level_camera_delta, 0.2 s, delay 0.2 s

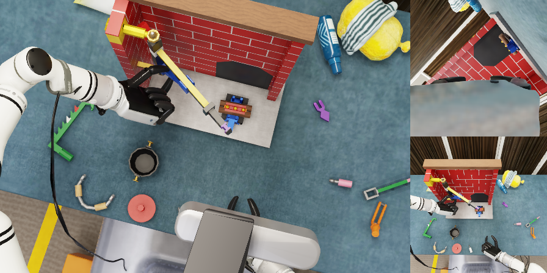R 86 1264 79, 15 -12 98, -66 73 18, 37, tips -13 71 129, -12 129 135, -17 90 80, -35 89 75, -54 94 72. L -71 1075 325, 60 13 79, 29 88 -37, 15, tips 20 76 128, 23 115 133, 24 86 78, 40 87 71, 58 93 65. Camera 1360, 0 98 18, 100 0 0

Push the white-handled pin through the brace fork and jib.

R448521470440497520507t500501500i500499500m500500500l500500500 L497500504501498500485t500500500r500500500
